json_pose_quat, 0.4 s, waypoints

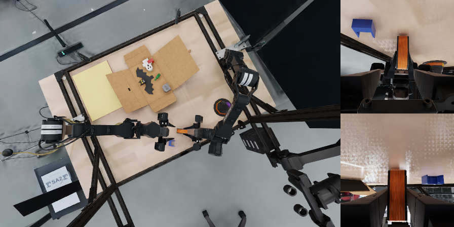R -260 -58 36, 45 76 -48, -86 50 -1, 25. L -233 10 94, -43 -68 -59, 86 -51 -3, 55. Camera -201 4 871, 8 -3 -100, -43 -90 -1
{"right": {"position": [-0.260, -0.058, 0.036], "rotation": [0.446, -0.430, 0.744, 0.250], "gripper": 0.025}, "left": {"position": [-0.233, 0.010, 0.094], "rotation": [0.213, 0.773, 0.445, -0.399], "gripper": 0.055}}

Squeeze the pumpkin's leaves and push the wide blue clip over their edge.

{"right": {"gripper": 0.000}, "left": {"position": [-0.242, 0.015, 0.084], "rotation": [0.204, 0.780, 0.448, -0.386], "gripper": 0.056}}
